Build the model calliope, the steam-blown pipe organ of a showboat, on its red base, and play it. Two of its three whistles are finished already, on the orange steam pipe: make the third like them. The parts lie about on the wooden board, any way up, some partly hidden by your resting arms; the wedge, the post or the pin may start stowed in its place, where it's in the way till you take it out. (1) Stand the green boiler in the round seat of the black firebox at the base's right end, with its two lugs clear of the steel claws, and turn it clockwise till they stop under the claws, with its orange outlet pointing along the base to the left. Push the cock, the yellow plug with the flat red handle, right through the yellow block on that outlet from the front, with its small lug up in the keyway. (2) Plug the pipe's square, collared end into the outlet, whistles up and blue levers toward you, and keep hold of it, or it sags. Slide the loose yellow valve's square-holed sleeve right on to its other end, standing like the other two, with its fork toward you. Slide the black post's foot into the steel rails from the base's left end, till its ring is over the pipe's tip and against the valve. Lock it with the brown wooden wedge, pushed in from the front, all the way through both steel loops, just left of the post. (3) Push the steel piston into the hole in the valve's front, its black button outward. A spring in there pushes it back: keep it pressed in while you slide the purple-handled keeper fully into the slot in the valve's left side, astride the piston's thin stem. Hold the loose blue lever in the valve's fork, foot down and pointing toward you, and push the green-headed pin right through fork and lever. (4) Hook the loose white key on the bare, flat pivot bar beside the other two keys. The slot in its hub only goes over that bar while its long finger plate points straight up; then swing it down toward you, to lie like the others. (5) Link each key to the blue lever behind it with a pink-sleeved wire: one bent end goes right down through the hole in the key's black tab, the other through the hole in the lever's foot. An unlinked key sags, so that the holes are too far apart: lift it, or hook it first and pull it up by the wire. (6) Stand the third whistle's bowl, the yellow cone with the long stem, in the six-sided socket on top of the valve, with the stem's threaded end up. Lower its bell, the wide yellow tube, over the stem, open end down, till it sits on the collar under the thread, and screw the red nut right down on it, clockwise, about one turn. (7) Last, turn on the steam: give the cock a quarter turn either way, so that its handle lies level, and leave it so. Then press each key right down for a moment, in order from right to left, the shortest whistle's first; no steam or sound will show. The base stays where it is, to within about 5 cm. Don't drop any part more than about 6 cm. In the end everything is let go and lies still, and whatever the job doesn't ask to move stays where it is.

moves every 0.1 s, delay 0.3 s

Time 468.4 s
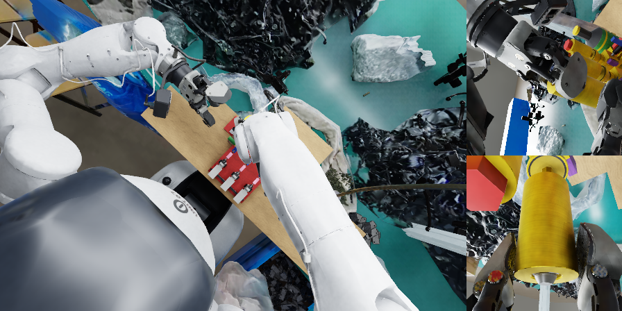C585 R512670286496595530404505471050e540572203 L493650287570505429465589471099e373643309

R501505500
R501503499
R501502500
hold
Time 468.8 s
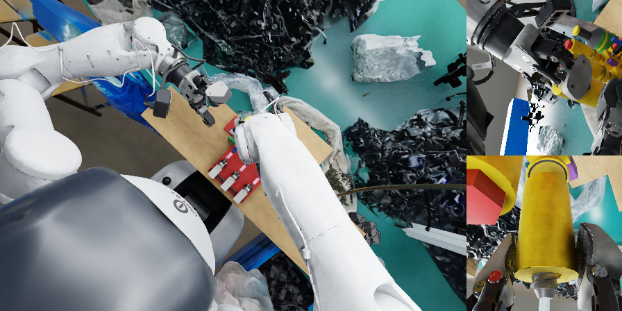C585 R512672286496595530404505471050e540573203 L493650287570505429465589471099e373643309

R500502500
R500503500
R500503500
R500503499500500501490
R501503499
R501504499
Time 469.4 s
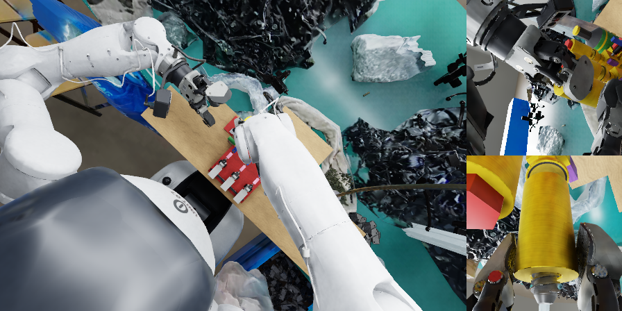C585 R512673286496595530404505471050e540573204 L493650287570505429465589471099e373643309

R500503499
R500502499
hold
hold
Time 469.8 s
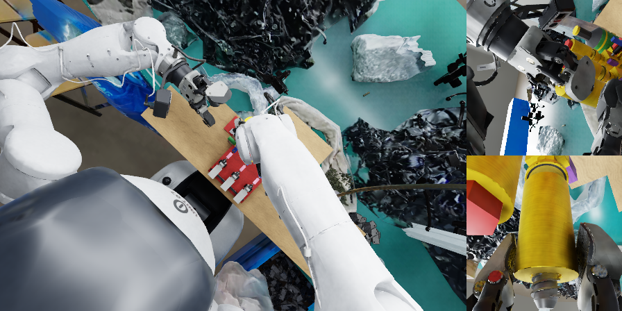C585 R512674286495595530404504471050e541574204 L493650287570505429465589471099e373643309

hold
hold
hold
hold
R500501500
R500500500
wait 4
R500500500500500500514
R500500500500500500514
R500500500500500500512
hold
hold
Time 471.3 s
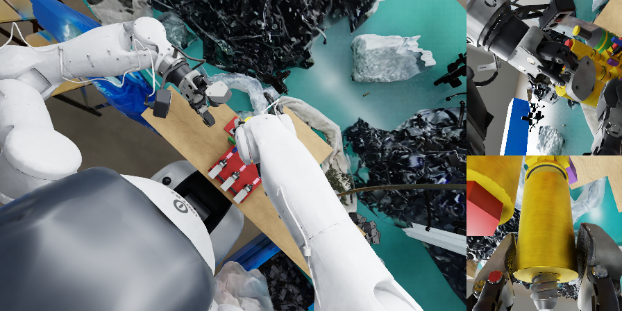C585 R512674286495595530404504471055e541574204 L493650287570505429465589471099e373643309

hold
R500492499 L493503498501500501460
R500485497 L486506496502499503460
R500480496 L476510495503498506461
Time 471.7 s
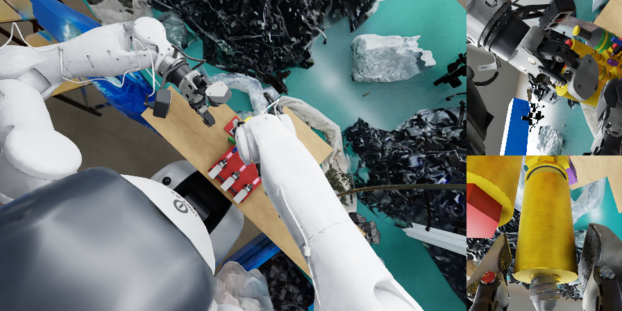C585 R512674286495595530404504471062e541574204 L493650287570505429465589471099e372643309

R500481496 L468513495504498508481
R500487498 L477511496503499506492
R499491500 L478512498504498508500
R499491500 L472513500505497509500
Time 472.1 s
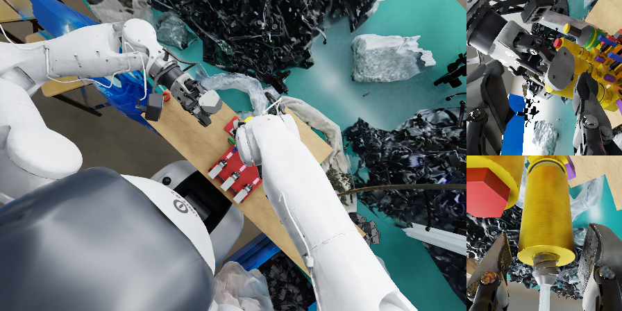C585 R513669285496595530404504471062e541572201 L487652286571511430461588474053e367635308

R499490500 L466516501506497511500
R500481500 L466519505506496513500
R500472500 L467521509507496515500
R501473501 L474517509506497512500e511447490
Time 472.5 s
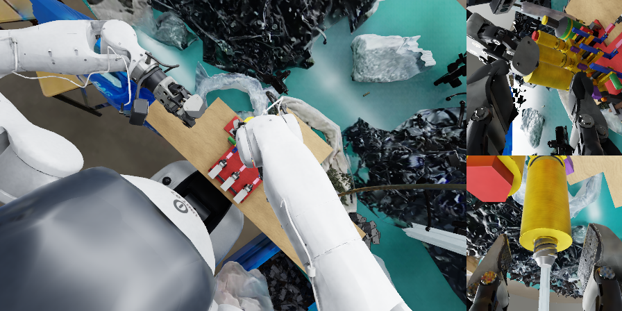C585 R513666284496595529404504471062e540570199 L476656285572522434453585478049e360615306

R501481500 L477515514506496511500e514455491
R500486497 L476519518507496514500
R500490498 L482514515506497511500
R499495499 L485514519506497510500
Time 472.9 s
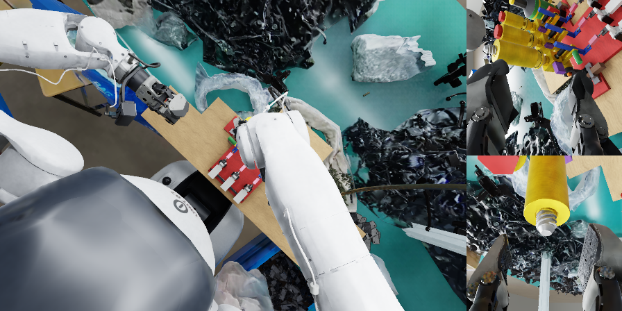C585 R513657283495595529404504471062e540568195 L465663289570540440440578482049e362591302

L485517526507495512500
L488514521506496510500e510485498
L491513521506497510500e512487501
L490518527507496512500
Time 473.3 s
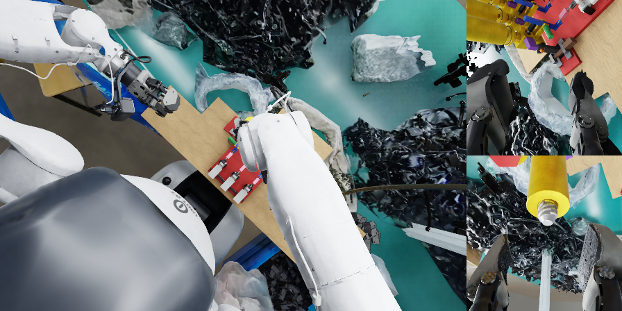C585 R513655282496595530404505471062e539567193 L457669296564556448429569486049e365581299

L492515523506497510500
L493516522506497510500
L493520527507496512500
L495516523506497510500
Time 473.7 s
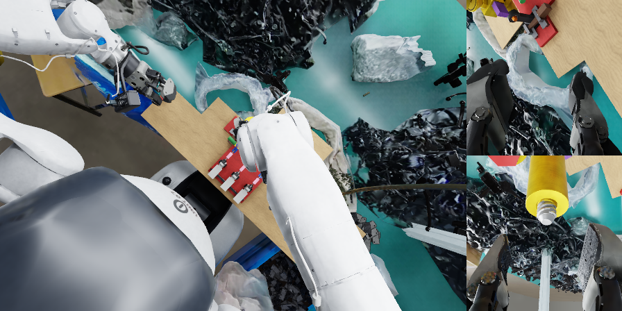C585 R513654282495595530404504471062e539567193 L453675305557570457419558488049e369577299

L495518522506497510500e516497509
L494523525507496512500e519498512
L494521520506497510500
L494523517506497510500
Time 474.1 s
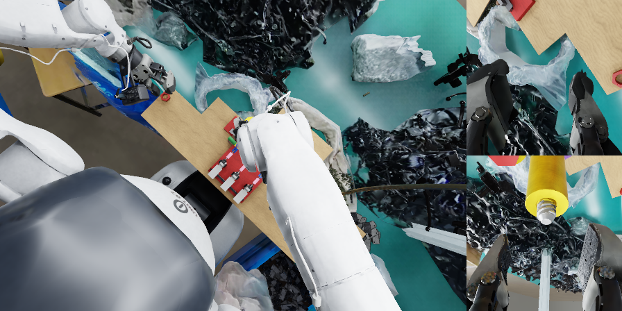C585 R513654282495595530404504471062e539566193 L451682315547581466412546488049e373577302

L492528519507496512500
L494524515505497510500
L493526511505497510500
L491532512506497511500
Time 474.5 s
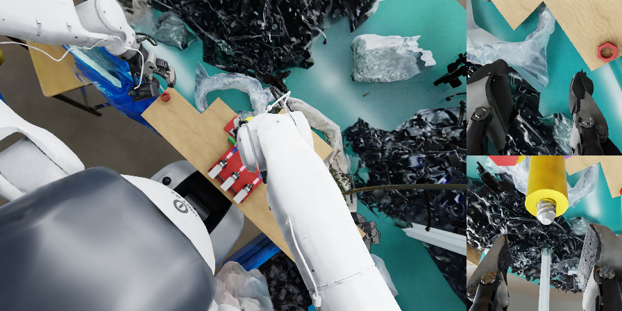C585 R513654282495595530404504471062e539566193 L448691323535591477407533488049e379577307

L491531509505497510500
L489531505505497510500
L487534502505497510500
L487534499505497510500
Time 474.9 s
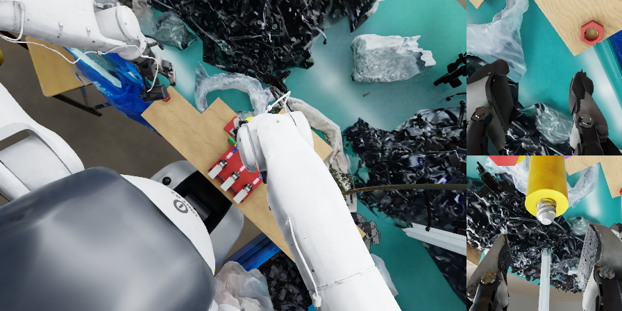C585 R513654282495595530404504471062e539566193 L445702329522596486403520486049e386581312

L491522499503498506500
L493518497502499505500
L493518498502499505500
L492517496502499504500
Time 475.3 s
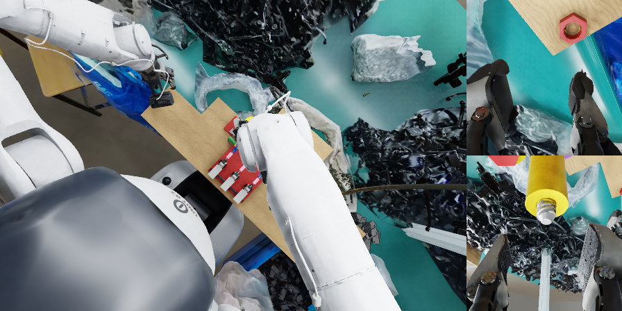C585 R513654282495595530404504471062e539566193 L440714330510599494402509482049e393586317

L493514498502499503500
L496511497501499503500
L497509497
L497507499501499502500
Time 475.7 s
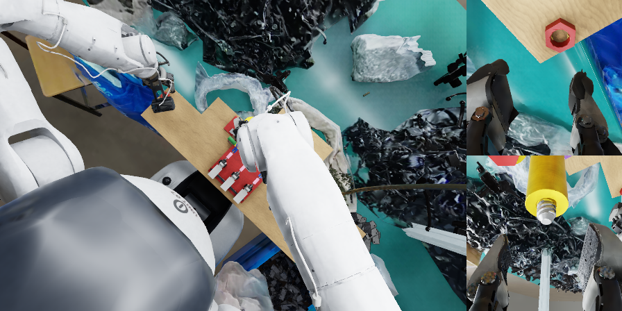C585 R513654282495595530404504471062e539566193 L438720330504600498402504481049e396589319

L497507499
L497506499
L497506499501500501500
L497506500501499502500
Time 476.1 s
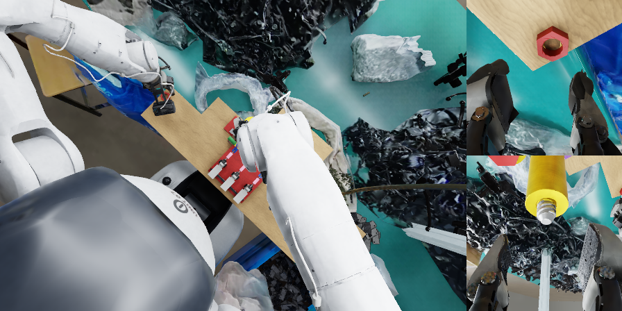C585 R513654282495595530404504471062e539566193 L436724329501600499402501480049e398591320

L498504499
L499502500
hold
hold
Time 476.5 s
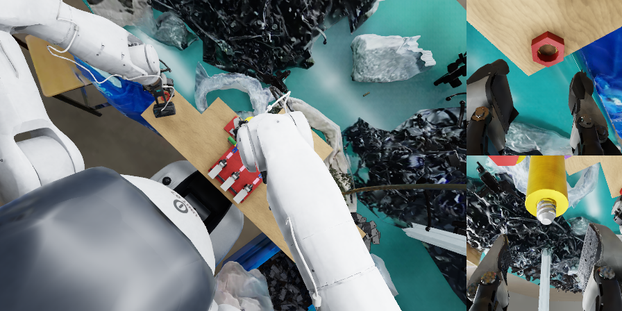C585 R513654282495595530404504471062e539566193 L435726328500600500402500479049e400592321

hold
L498507499
L497513497501499500500
L497512496
L499510497
L500509499
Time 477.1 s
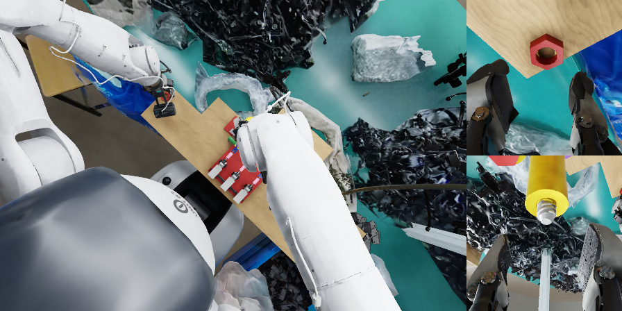C585 R513654282495595530404504471062e539566193 L435728328500600501402500479049e400593321

L499509499500499501500
L499505500
L500505500
L500506500
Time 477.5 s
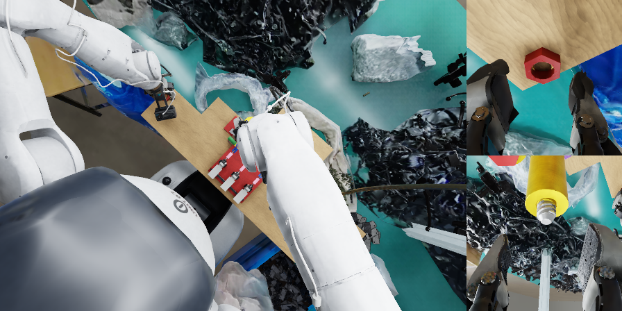C585 R513654282495595530404504471062e539566193 L434732327499600501402499478049e402596322

L500508500
L500507501
L500504501
hold
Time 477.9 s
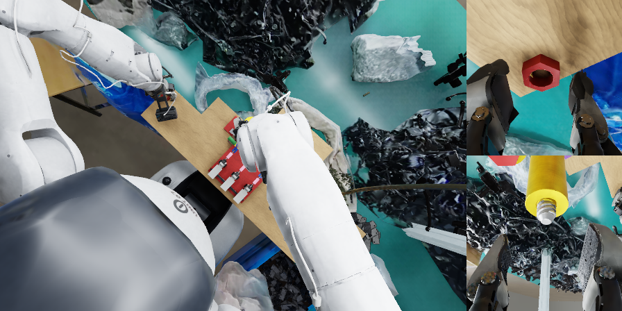C585 R513654282495595530404504471062e539566193 L434734327499600501403499478049e403598323

hold
hold
L500500500500500499460
L500500499500500499460
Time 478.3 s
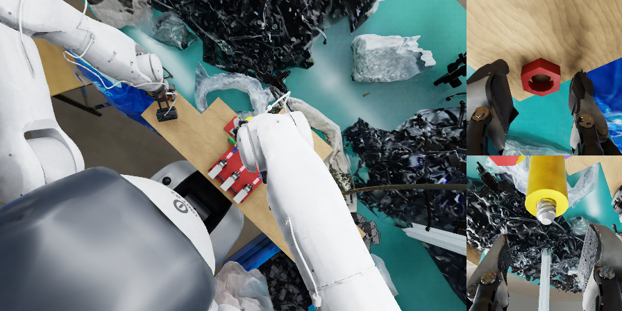C585 R513654282495595530404504471062e539566193 L434735327498600501403499478049e404599323

L499500499500500500463
L499500499500500501468
L499500500500500500468
L499500500500500500468
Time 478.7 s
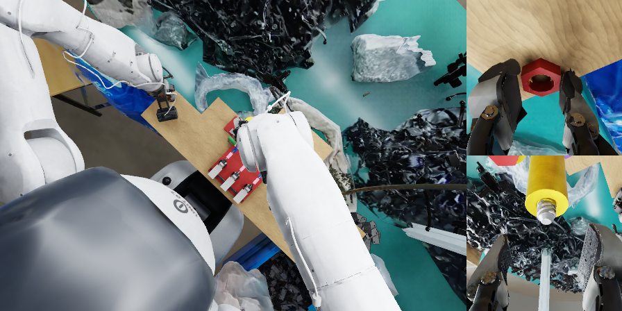C585 R513654282495595530404504471062e539566193 L435735327499600501403500478032e404599323

hold
hold
hold
hold
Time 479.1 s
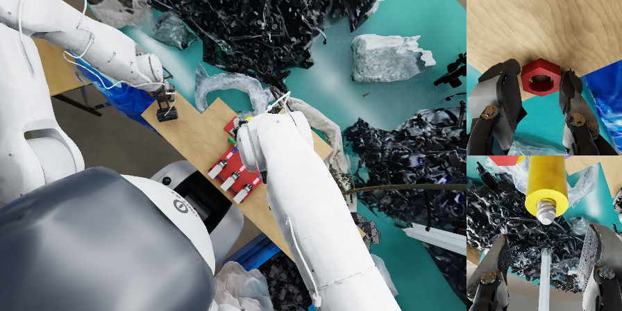C585 R513654282495595530404504471062e540567193 L435735327499600501402500478032e404599323

R498501497501501503538 L499493500
R496501494501502505538 L499486500
R493502489502503509526 L501482500
R491502486503504512507 L501482500
R489502482503505515500 L505483498500502500490
R489502480503506517500 L509484495500503500490
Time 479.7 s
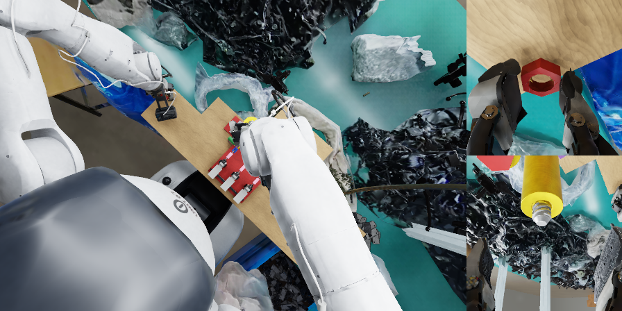C585 R512654281491594532404500473096e542567190 L434732327499600501403499478032e402597323

R490503480504506518500 L516478491500506499490
R491502481504506518500 L520473490501508499490
R495502488502504511500 L514481494501505500490
R497502492501503508500 L515481493500505500490
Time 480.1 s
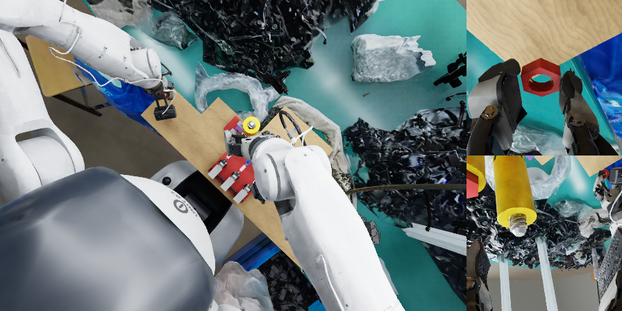C585 R507654274474589538404480479099e549572181 L436725326499600501402499481032e401592321

R496501492502504510500 L519476490500507500490e500487494
R496501489502504512500e515522479 L524472488501508499490e500485493
R496501490503504513500e515524479 L525472488501508498490
R496501491503504513500 L525472488500508499490
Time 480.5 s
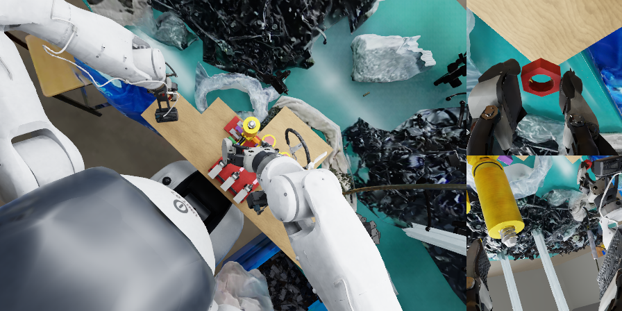C585 R505654270462582543408465484099e555578172 L442717322498600501401498489032e402586319

R497502491502504512500 L524473488500508499490
R498501492502505512500 L524473488501508499490
R498501493503505513500 L524473487501508499490e516478487
R499502493502504513500 L525473488501508499490e518477485
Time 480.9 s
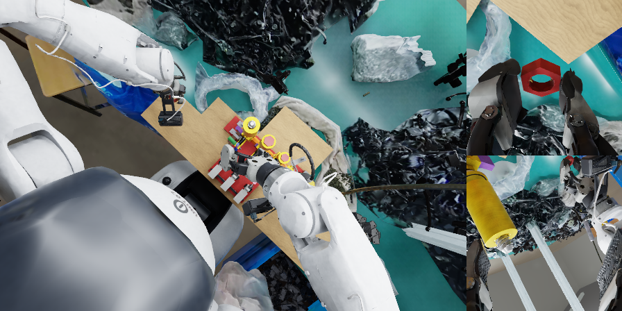C585 R503654266451572549414450487099e560586164 L451706318499600502400499499032e404579315

R500503493502504512500 L524473489501508500490
R501502495502505512500 L525473488501508500490
R500502495502504512500 L525474488501508499490
R501502495502504513500e503524484 L526474488501508499490e518479480
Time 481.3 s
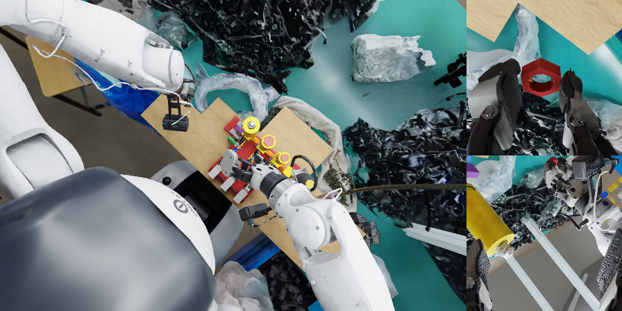C585 R502654263442561554423436489099e563594157 L460695312500600502400499509032e409572311

R502503496502505513500e503525484 L526474488501508499490e521477476
R503503497503505512500 L526474490502508499490
R503503497503504512500 L526475489501508500490
R504505498502504513500 L527475487501508500490
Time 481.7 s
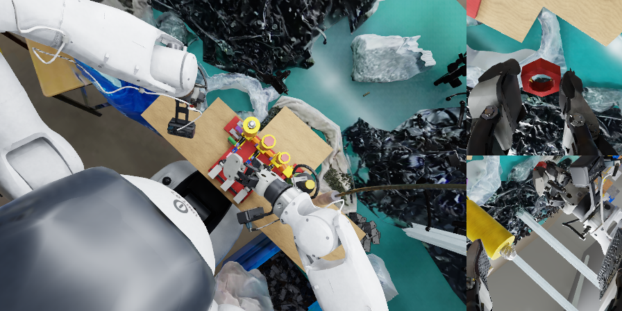C585 R503654261436548560435425491099e564602151 L469685307500600502402499520032e414565305

R505505499502505512500 L527475488501508499490e517484475
R507506500502505512500 L527476487501509499490e518483471
R507506500502505512500 L526475490502509499490
R508507501501505512500 L527476488501509499490
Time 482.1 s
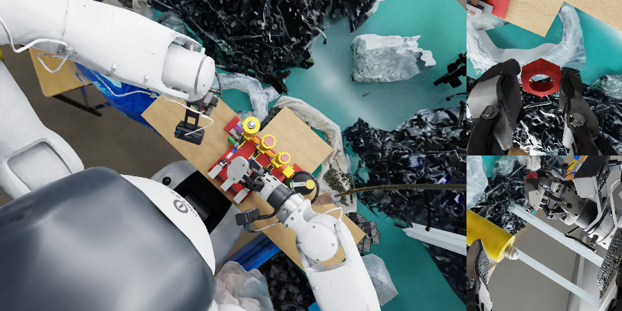C585 R504654260432534565448415490099e564609146 L479676302500600502405499530032e420560298

R508508501502505512500 L527477487501509499490e515491477
R509509502502505513500 L528478486501510499490e517491474
R509510502501505512500 L528478488502510500490
R509510502501504511500 L529479486501511499490
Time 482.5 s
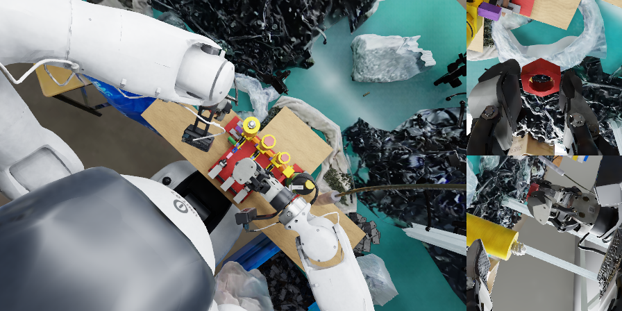C585 R506655261432519570463408489099e564613145 L489667296501600503409499542032e425555289

R508509502501503509500 L529480485501512499490
R507510503500503508500 L526483486501512499490e515498482
R504507502500502505500 L517490491500507500490e512498484
R503506501500501503500e501507501 L514493495501507500490
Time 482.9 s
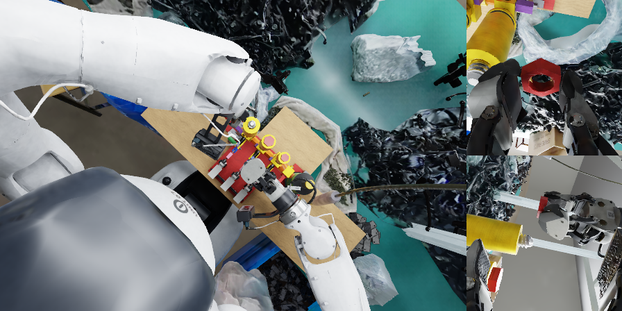C585 R509657261434505575478403487099e565616146 L499658291501600504416499555032e431553282

R504504501500501503500e500507500 L515495495501509500490
R504504501501502503500 L515496492500510499490
R503504501501502503500 L512497492500508499490
R502503501 L508498495500505500490
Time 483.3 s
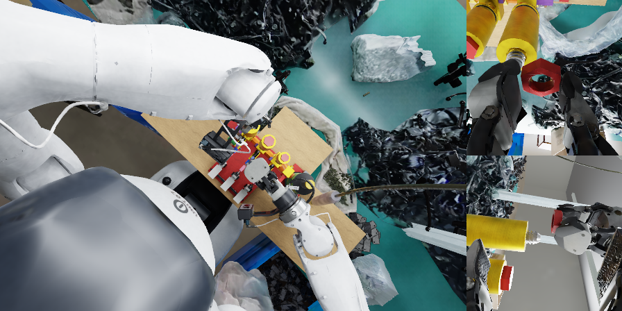C585 R510659262435500576484402487099e566619148 L506654288502600504424499565032e436553277

R502502501 L507501496500506500490
R501501501 L506503496501507500490
L505504496500507500490
L505503496500506500490
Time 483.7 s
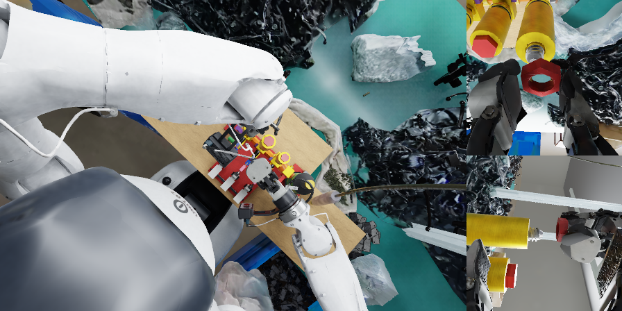C585 R511660262436497577487402486099e566620148 L510653285503600504431499572032e438554276

L503504498500505500490
L502505498500506500490
L501505498500505500490
L500504498
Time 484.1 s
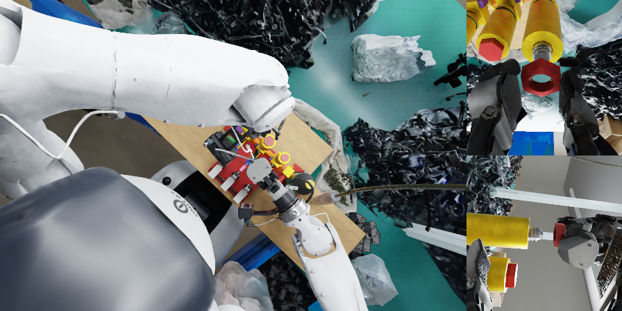C585 R511660262436497577487402487099e566620148 L512654285504600505437499578032e440554276

L500502498
hold
hold
L500504500500500501490
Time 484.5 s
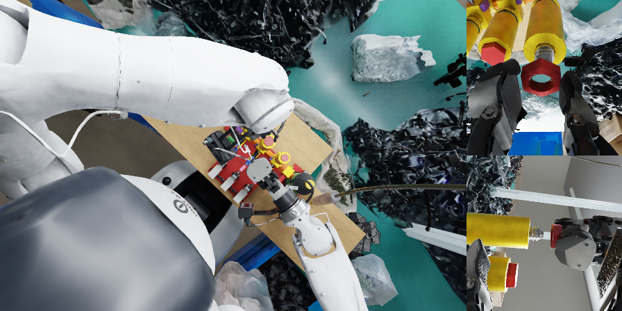C585 R511660262437498577487402487099e566620148 L513655284504600505441499580032e440555276

L500507502
L500508504499499501490
L500508505
L500506503
L500505502
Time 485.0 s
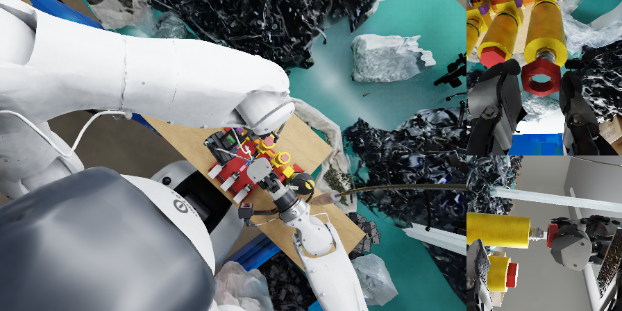C585 R511660262437498577487402487099e566620148 L513657284503600504441498581032e441556277

L500504501
L499505501
L499505500
L499505500
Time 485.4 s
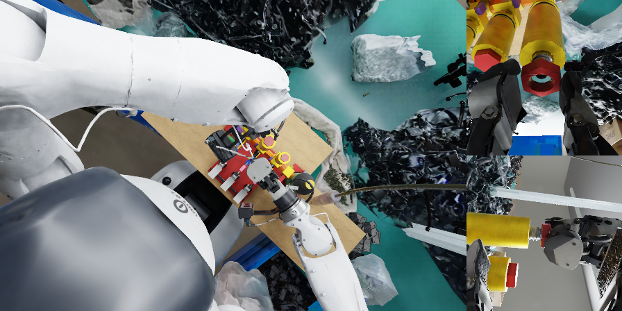C585 R511660262437498577487402487099e566620148 L513659285503600504440499580032e442557278

L499506500499510501490
L499505500500520501490
L500503501500522501490
L499502500500523501490
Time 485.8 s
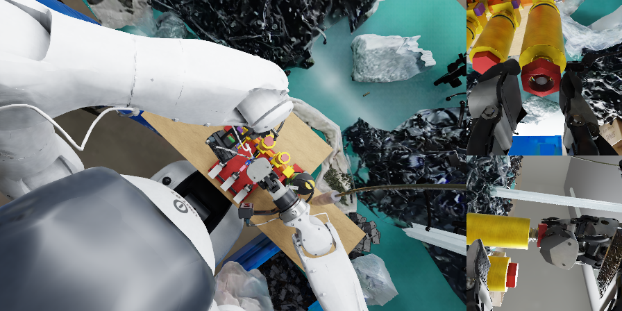C585 R511660262437498577487402487099e566620148 L513661285503600504443499582032e443557278

L500502500500523501490
L500503499500523501490
L499503499500526501490e498504511
L498503499500529501490e497504512
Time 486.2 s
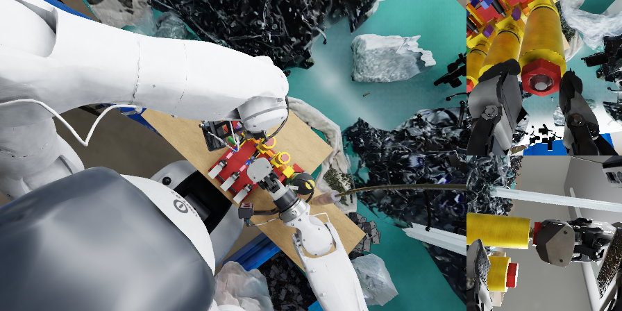C585 R511660262437498577487402487099e566620148 L513662285503600503473498596032e443558280

L498503498500530501490
L498503498500530501490
L498503498500530501490
L498503498500530501490
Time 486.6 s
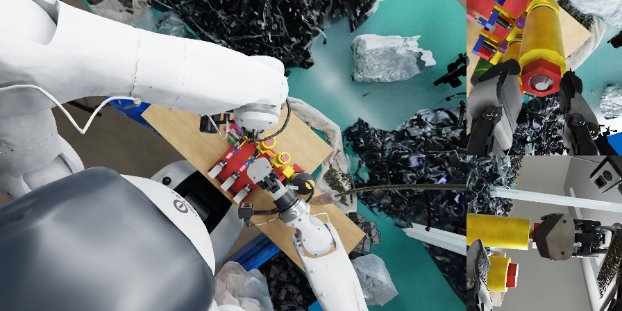C585 R511660262437498577487402487099e566620148 L514662286504600503513496599032e442559283

L497503498500530501490
L497503498500530502490
L498503498500530502490
L499503498500530501490e497512521
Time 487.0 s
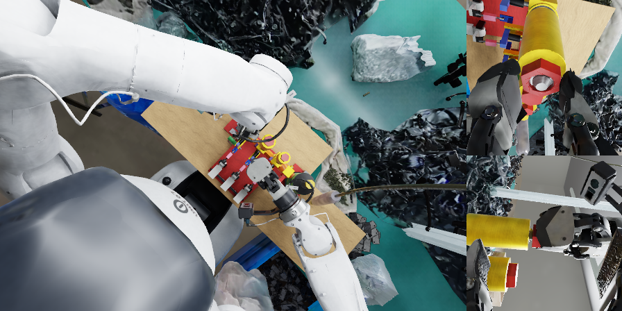C585 R511660262437498577487402487099e566620148 L514662285505600503555495584032e442560285

L499503498499530501490e496515525
L499503497499530501490
L499503498499517501490
L498503497499504501490
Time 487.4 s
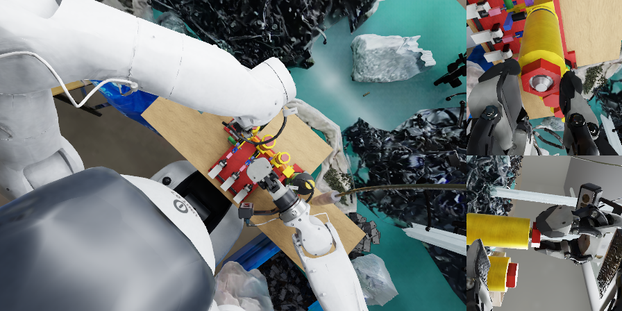C585 R511660262437498577487402487099e566620148 L514662285504600503586495551032e441562290

L498502499
L498502499e500503504
L498503499e500503504
L499503499
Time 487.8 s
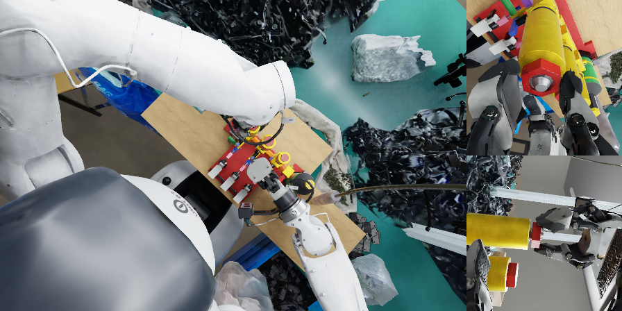C585 R511660262437498577487402487099e566620148 L514663285504600501594496532032e440566295

L499502499
L499502500
L499503500
L499503500
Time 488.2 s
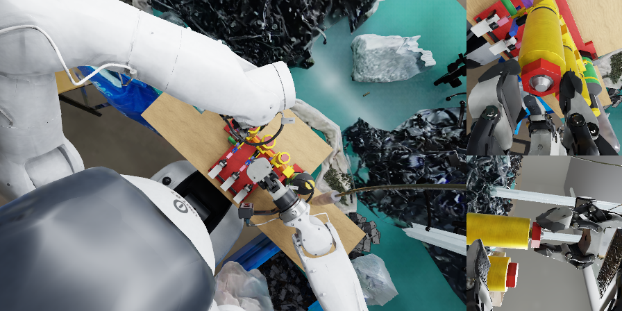C585 R511660262437498577487402487099e566620148 L514663285504600502594496532032e440566296

L498502500
L498502499
L498503499
L499502500500500500526
L500501500500500500526
L500501500500500500523
L500500500500500500506
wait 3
